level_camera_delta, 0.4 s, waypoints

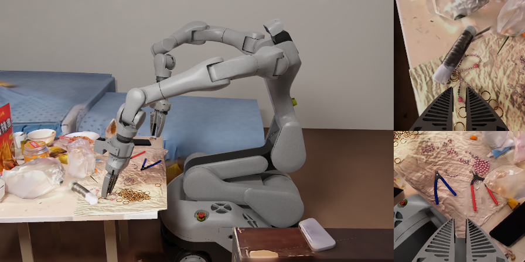R -193 703 1892, -14 98 -16, -74 1 68, 25. L -337 773 1448, -33 94 11, 31 0 95, 28. Base. Camera 809, 0 34 94, 100 0 0

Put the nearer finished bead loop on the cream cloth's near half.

R500500500500500500501 L498519500500503500499 B500500500
